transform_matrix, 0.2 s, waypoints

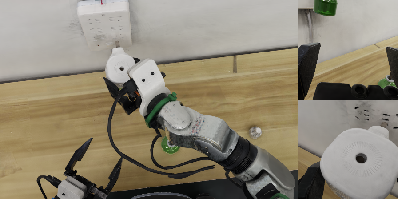R 349 52 237, 72 59 -37, 58 -80 -14, 61. L 204 94 179, 84 -55 -1, -55 -84 -1, 65. Camera 105 13 1043, 23 -1 -97, -6 -100 0
right matrix: 0.377 0.581 0.721 0.349 0.112 -0.802 0.587 0.052 0.919 -0.140 -0.368 0.237; gripper: 0.061
left matrix: 0.005 -0.549 0.836 0.204 -0.013 -0.836 -0.549 0.094 1.000 -0.008 -0.011 0.179; gripper: 0.065

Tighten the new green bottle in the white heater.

right matrix: 0.370 0.584 0.723 0.353 0.109 -0.800 0.590 0.053 0.923 -0.139 -0.359 0.240; gripper: 0.020
left matrix: -0.010 -0.556 0.831 0.204 -0.003 -0.831 -0.557 0.094 1.000 -0.008 0.006 0.183; gripper: 0.066
